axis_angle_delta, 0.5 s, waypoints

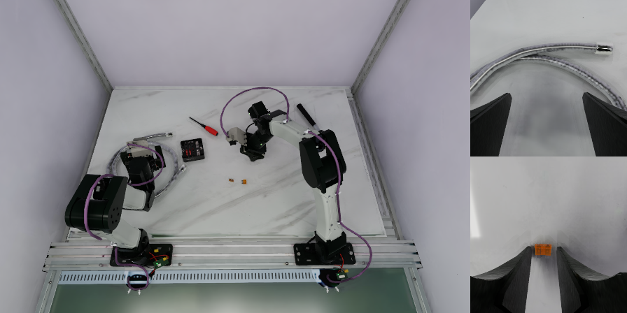R 376 -74 18, -2 46 -89, 100 1 -1, 30. L 356 335 63, 94 26 -21, 25 -97 -6, 84. Camera -169 5 945, 50 -1 -86, -1 -100 1

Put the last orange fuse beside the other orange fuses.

right position: 1.0 0.6 6.4; rotation: 0.44 -0.80 -0.41 5.3; gripper: 0.0
left position: 0.0 0.0 0.0
